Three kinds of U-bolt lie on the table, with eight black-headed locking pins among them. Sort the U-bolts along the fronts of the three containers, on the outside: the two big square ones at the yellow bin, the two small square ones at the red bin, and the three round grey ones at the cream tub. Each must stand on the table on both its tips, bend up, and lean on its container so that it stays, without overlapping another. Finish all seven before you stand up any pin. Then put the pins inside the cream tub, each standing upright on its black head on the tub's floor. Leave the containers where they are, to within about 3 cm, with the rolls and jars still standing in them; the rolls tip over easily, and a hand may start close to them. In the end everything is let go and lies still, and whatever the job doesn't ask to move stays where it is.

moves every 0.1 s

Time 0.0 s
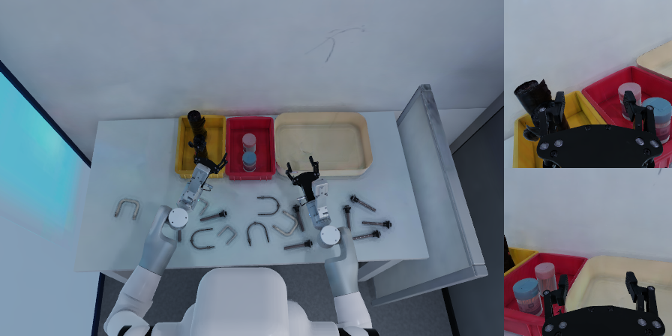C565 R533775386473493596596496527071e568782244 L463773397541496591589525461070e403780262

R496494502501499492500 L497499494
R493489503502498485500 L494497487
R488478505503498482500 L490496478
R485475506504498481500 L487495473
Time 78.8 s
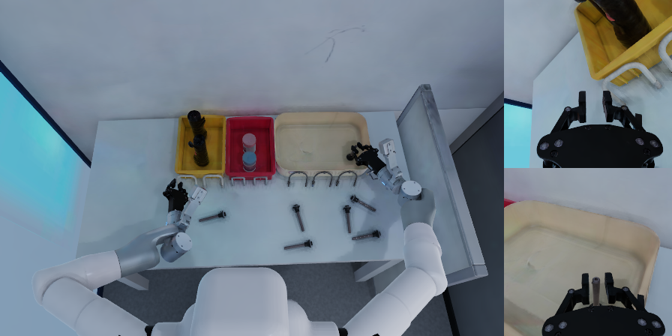C565 R588796411453528584587500549019e599738288 L429792375488534593571569484020e372737281

hold
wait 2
R503498496
R505496491
R508489487
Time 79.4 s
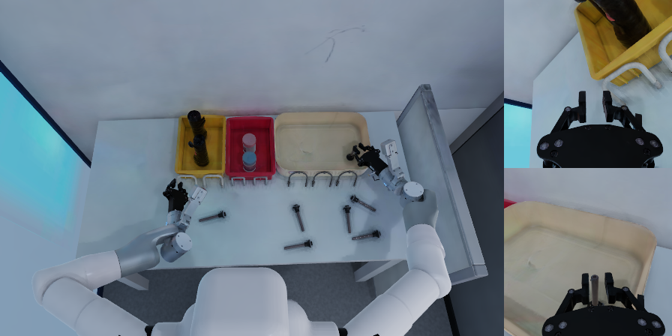C565 R589794409454528584588500548019e601737286 L429792375488534593571569484020e372737281

R507485485
R507473487
R506463489
R503473494
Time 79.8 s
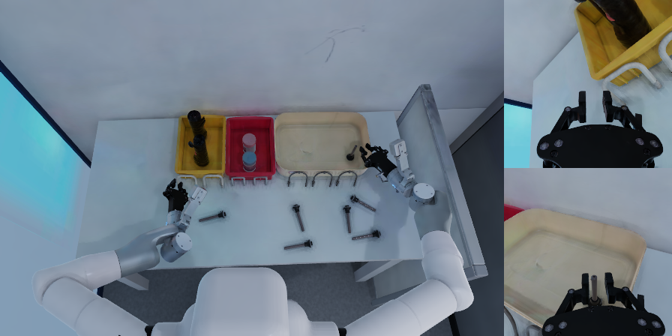C565 R592784404454528584588500548019e608731278 L429792375488534593571569484020e372737281

R500489498
R497500499
hold
hold
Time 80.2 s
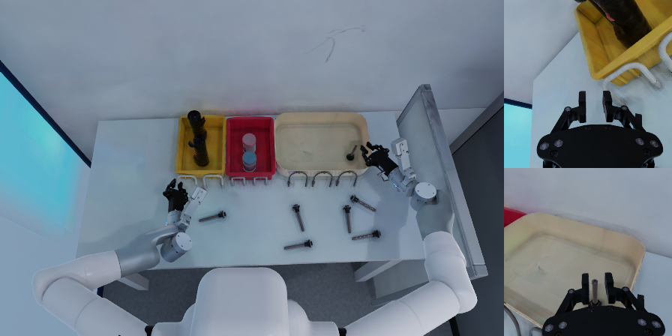C565 R592783404453528584587500549019e609730277 L429792375488534593571569484020e372736281

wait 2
R498501497501496495500 L500501499498504503500
R497501495502492490500 L501502499497509506500
R497500493503491487500 L500502499497512507500
R497500492503490487500 L500503498497512507500
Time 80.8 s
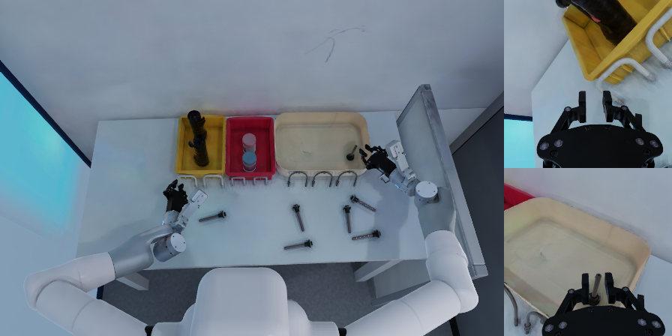C565 R590784401449533579580486558019e609728278 L429794374498537593562573472020e369733278

R494501489503489487500 L500503497497512508500
R495502488503489487500 L502504497497512508500
R494503486502488487500 L501504497497512508500
R493503486502487487500 L501505497496512508500
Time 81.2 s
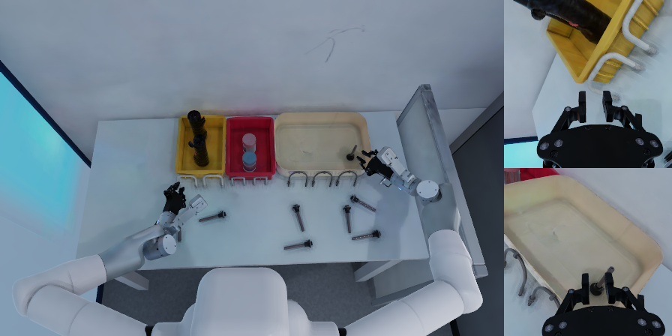C565 R588786396443542571565470570020e610726277 L431796372510542590547578458020e367728274

R493502486503487487500 L500504497496512508500
R493503485503487487500 L500504496496512508500
R493503484502487487500 L500504496496512509500
R493503484502487487500 L500504496497512509500
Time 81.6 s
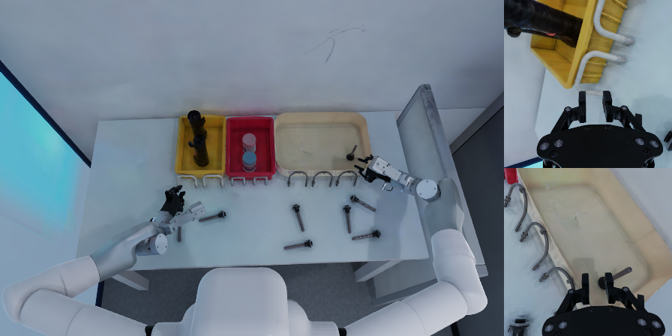C565 R585788389440552561543456579020e611723276 L432799370521550584528580446020e365724271

R492503484503486488500 L501504496497512509500
R492504483502486488500 L500505494496512509500
R493505483502487487500 L501503494496512509500
R492503483502486487500 L500503494496512509500
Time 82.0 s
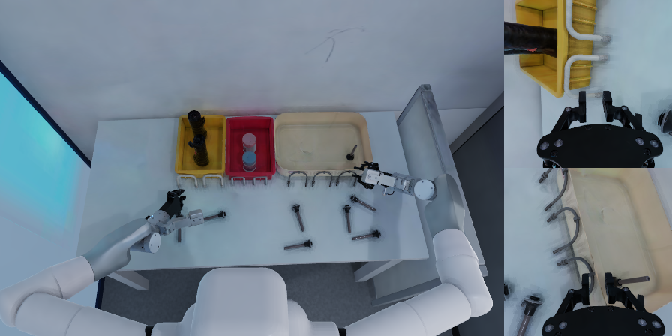C565 R582791382440562550517449584020e612721275 L433801367529558576506578438020e364721269

R492504483502486488500 L501503494496512509500
R492504484502486488500 L499503494496512509500
R493505483502486488500 L500502493496512509500
R493504483502486488500 L499502492496512509500
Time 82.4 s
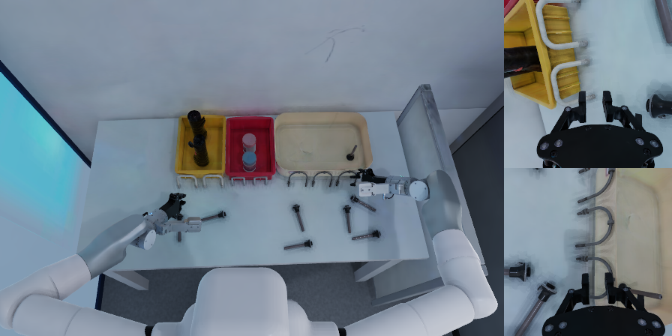C565 R580794375443572540490446584020e613719273 L433803363534567566484573434020e363719268

R494505483502486488500 L500502491496513509500
R493505484502485488500 L499502492496512510500
R493505483502485488500 L499501491497512510500
R493504483502485488500e502502495 L500500490497513510500e499501498
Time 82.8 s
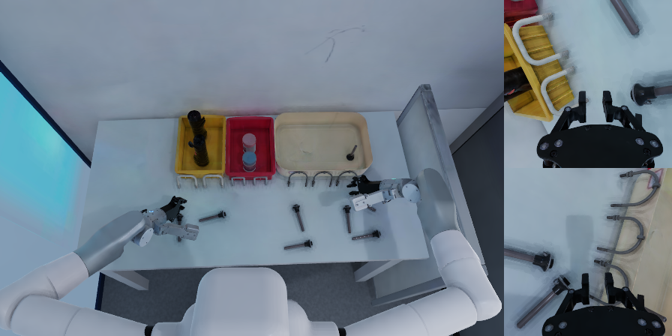C565 R578796368450581530463448577020e613717272 L433804359535576555461565435020e363718268

R494505483501485488500e502502495 L500500488496513510500
R493506483501486489500 L500499488496512509500
R494506482502485488500 L500499488496512509500
R495505483502485488500 L500498488497513510500
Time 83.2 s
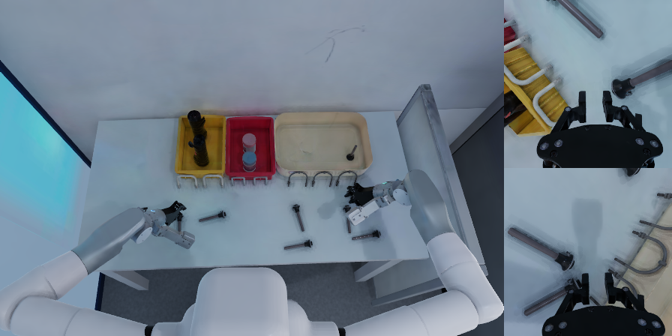C565 R576799361460589523439456566020e614717270 L432805353532584544441554440020e363717268

R496505483501485488500 L500498487497514510500
R496505483501485488500 L500499486496513510500
R496504483502485488500 L499498486497513510500
R497505482502485488500 L500498485497514510500
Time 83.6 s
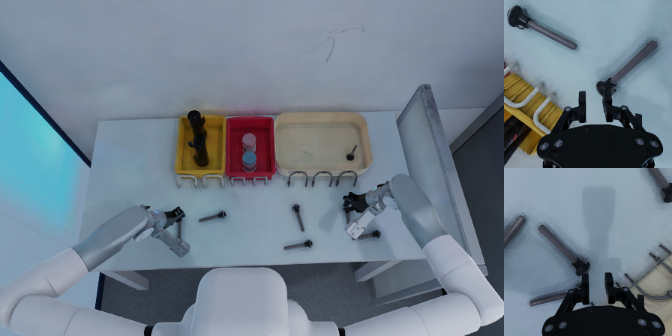C565 R576802354473595518419468550020e614717268 L431805347526590534423541451020e363716269

R498505481502485489500 L500498484497513510500
R498504481502485489500 L500498484497513510500
R499503481503485489500 L500498483497513510500
R499503480503485489500 L500498483497513510500
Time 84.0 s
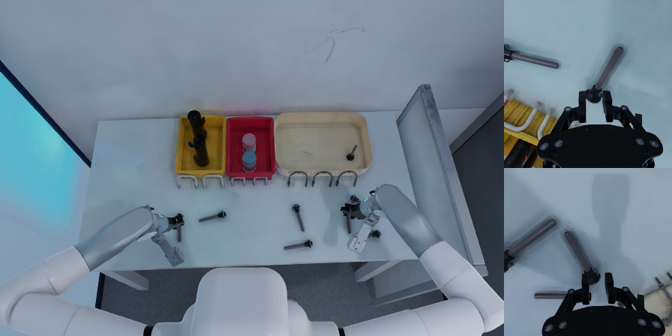C565 R576803347486598517406482530020e615716265 L430805340518595525410526464020e364715270

R501502479504486489500 L500497483498514510500
R501502478505486490500 L500497483499514511500
R501501479506488492500 L501497484501511510500
R502501482506491495500 L502498486502509508500
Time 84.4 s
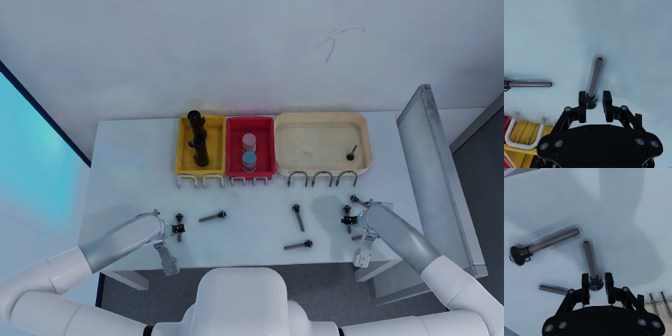C565 R577803340496597524401494511020e617715258 L430804333507597523403512480020e364714272

R502500485505493496500 L502498488502507506500
R501501489503496497500 L501499492502505504500
R500500491503496499500 L501499494502504503500
R502500492504496499500 L500499494503504504500
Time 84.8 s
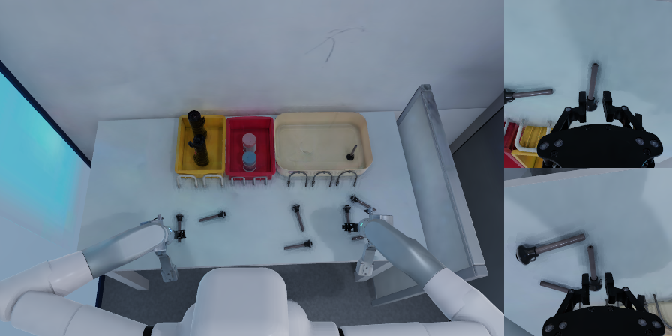C565 R578803337498596529400497504020e618714252 L430803330503597525401507487020e364714271

R503500491505496498500 L501499493504504505500
R501500491505496498500 L501499492503504504500
R501500490505496498500 L501500492503505504500
R501501493503497499500 L500501495502503503500
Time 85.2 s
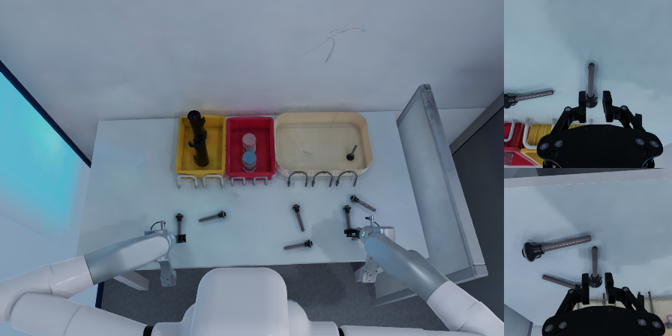C565 R579802334499593538400500498020e618712245 L430803328498595531400500493020e364714271

R500502495 L501501496
L501501498
hold
hold
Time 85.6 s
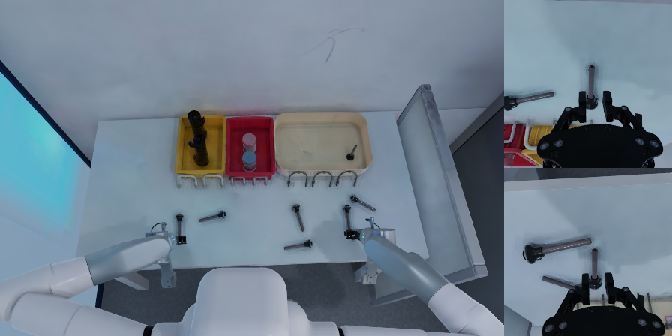C565 R579803333499593538400500497020e618712245 L430803328498595531400500493020e364714271

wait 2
R500514506500501500500 L500514504500502500500
R499527512500502500500 L500528509500503500500
R499528510 L498528507
R500522507 L498522505
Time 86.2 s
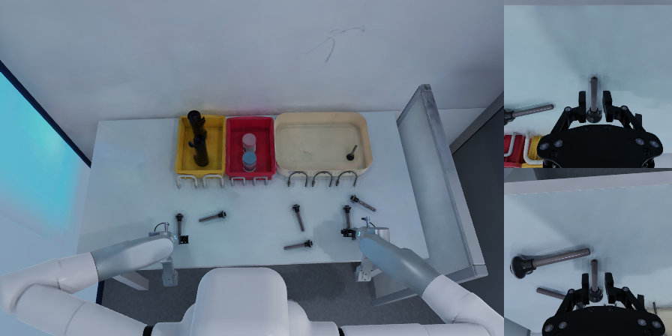C565 R578811337499593538400500499020e618714251 L430811330499595531400500496020e366716275

R501519507 L499519506
R501515506 L499516505
R501511504 L499512503
R501507503 L499507502
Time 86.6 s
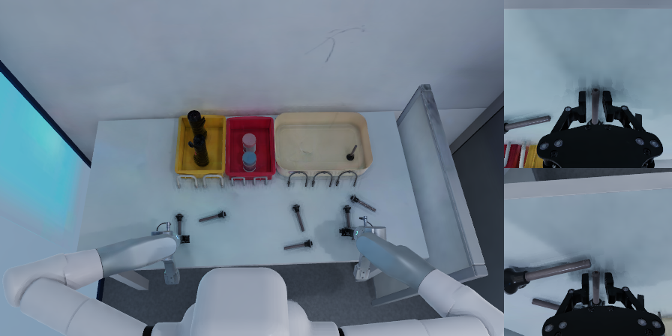C565 R578816339499593538400500499020e617716255 L430817332499595531400500496020e367717278

R501505502 L499504501
R500503502500501500493 L499503502500501500493
R500503502500501500493 L499503502500501500492
R500502501500501500482 L499502501500500500482
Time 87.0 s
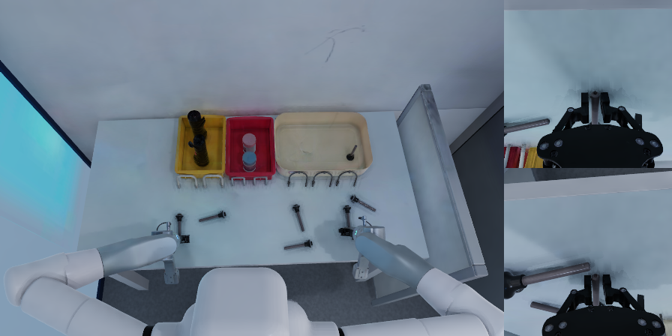C565 R578817339500593538400500499011e617717256 L430818332499595531400500497011e367717279

R501501501500500500486 L500501500500500500486
R501501501500500500492 L500501500500500500492
R501501501500500500492 L500501500500500500493
R501500500500500500492 L500501500500500500493
R501494500 L500495500
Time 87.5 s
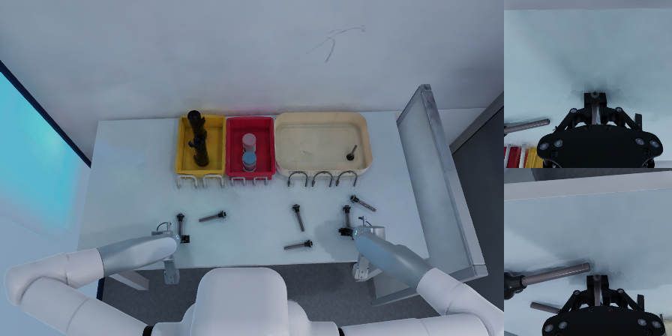C565 R578818339499593537400500499008e617716256 L430818332499595531400500497008e367717279

R501488500 L499489500
R500475502 L500475501
R499464503 L501463503
R499474505 L502473505
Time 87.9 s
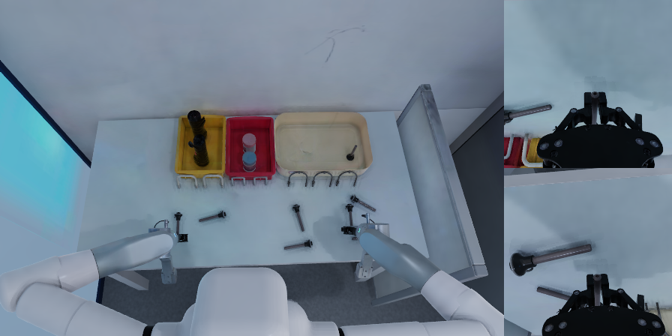C565 R579809339500593537400500499008e618715252 L430810332499595530400500497008e366715276

R499489505 L501489505
R499498501 L500497502
R499498501 L500498501
R499498501 L501498501
L501498501
L500498501
hold
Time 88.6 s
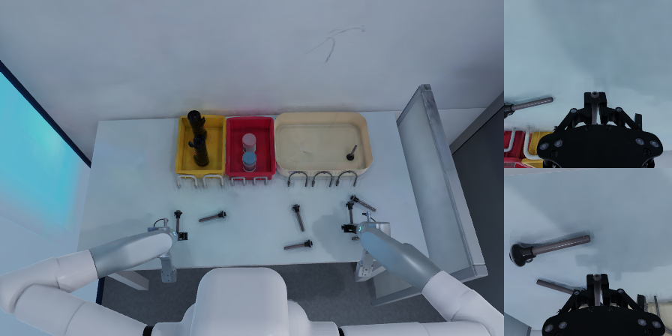C565 R579808339499593538400500499008e618714252 L430808332499595531400500497008e366715275

hold
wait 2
R496493507497504502492 L507495504497497494493
R492487515494508504492 L513490508494495488493
R490483525495510506492 L517488515495494486492
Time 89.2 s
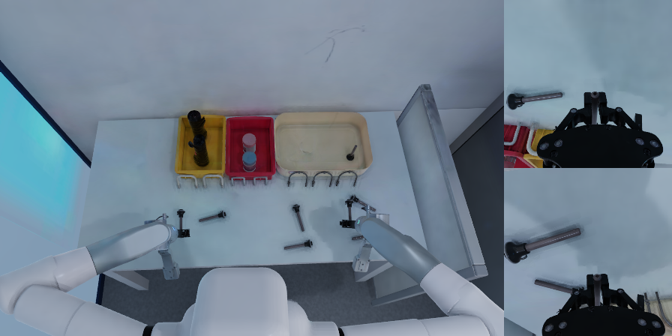C565 R576805342498595532400495507008e617715256 L434806333509596525401511493008e366714275

R490484527496510507492 L521490515495493486492
R491484527498511509492 L527493514495493486492
R491484526499511511492 L530494515496494485492
R493484523500512511492 L532497514495494485492
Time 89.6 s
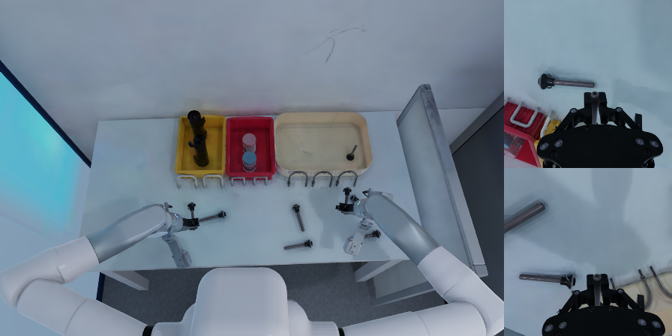C565 R571798351488595529405481523008e616715264 L446802339528594520407531482008e368714279

R494485522501512511492 L532499513495494486492
R496490515501507507492 L522500509497496491492
R497491513501507507492 L522500508497496492492
R495489514501510510492 L530499510495495489492
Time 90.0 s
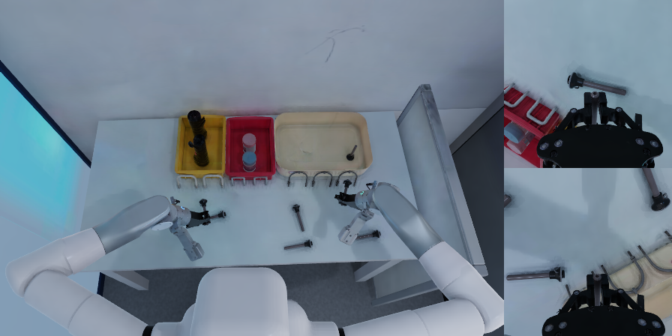C565 R569794357480593532412469535008e615715265 L457801343541590517414544474008e370715284

R498490513501508509492 L526499509496496491492
R498491513501508509492 L525500510496495491492e508511512
R497491514501510510492 L531499511495494489492e510514514
R498492512501508509492 L528500509496496490492
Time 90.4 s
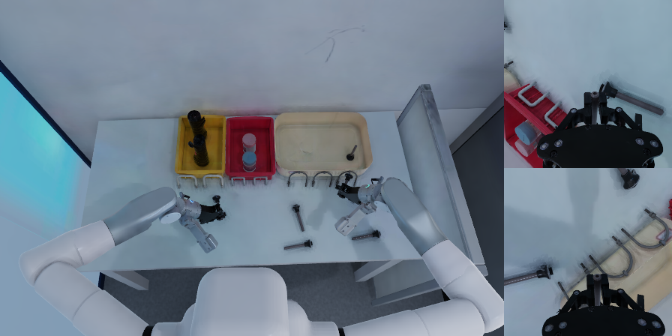C565 R567789362471589536422457545008e615715265 L469800347552584515423554465008e374719290

R499494511500508509492 L527499509496496490492
R499494513500510511492 L531498511494494489492
R500495512501509509492 L526498510495495491492
R500496511500509509492 L526497510496495491492
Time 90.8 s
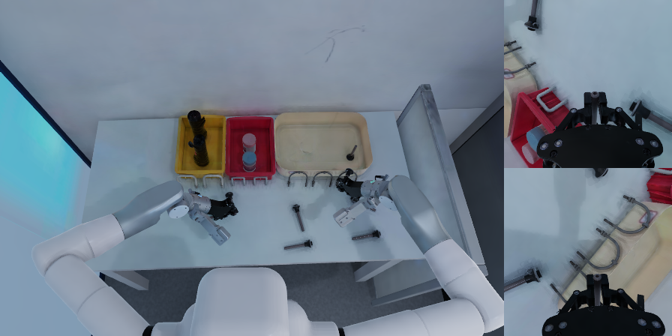C565 R566786367464584541435446553008e615715265 L480799350563577513434562456008e378722295

R500495513500510511492 L530496511495494488492
R502497511500508508492 L525497508496496491492
R502498511500508509492 L523497509495495491492
R500496513500511513492 L530492512494493488492
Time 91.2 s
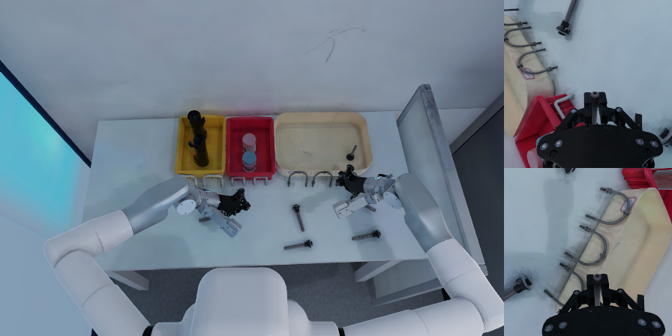C565 R566784372457577546451437560008e615716265 L492796354573567514448567447008e383725299

R502498510500508508492 L521496508496496492492
R503498509500508508492 L521494508496496492492
R502496513500511513492 L527490512494493488492
R504496515499513515492 L531487513493492487492e513519507
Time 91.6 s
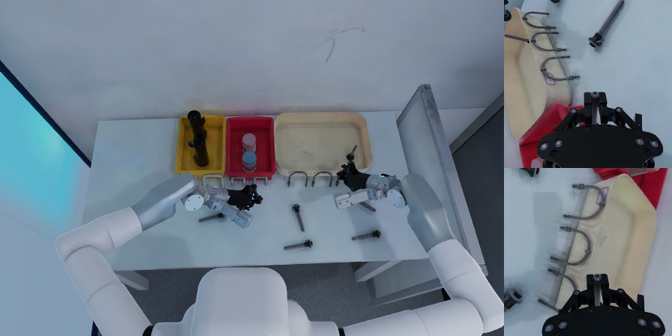C565 R566782377451570553472430566008e615717265 L502792359581557515463570439008e387729302

R505497515499513514492 L528488514493492487492
R505497515499513514492 L527486515493492487492
R505498515499513514492 L525487515493491488492
R506498516499513514492 L524485516493491488492
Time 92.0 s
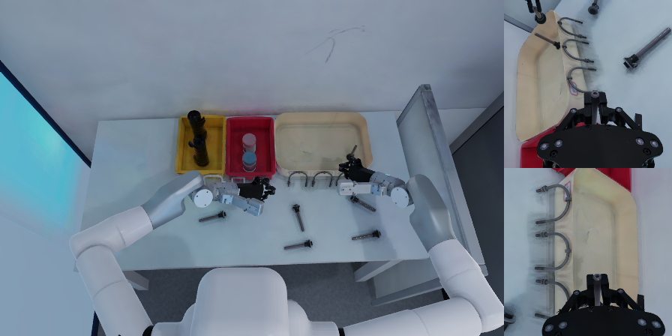C565 R568779383448559562500428569008e615718266 L513785365588543521484568428008e392735304

R505498515498513514492e498510502 L523486517493491488492
R506498515498513514492e498510502 L520486519493491488492
R505499515498512515492 L519486519493491488492
R506501516498512515492 L518487521493490489492
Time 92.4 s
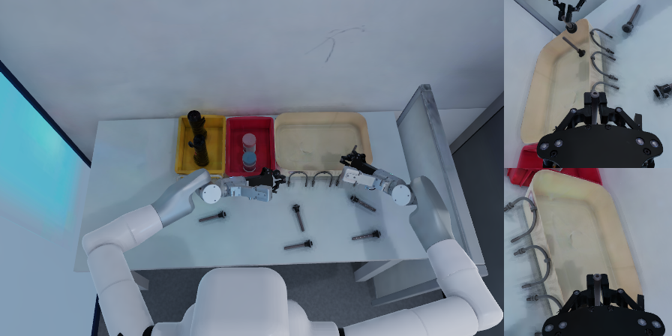C565 R570777390448549570528432568008e614721267 L521778372591530529505561421008e398740306

R507500517498513514492 L518488522493489489492
R506500516498513514492 L516490523493489489492
R506500516498512514492 L515492523492489490492
R506502516498512514492 L514495525492488490492
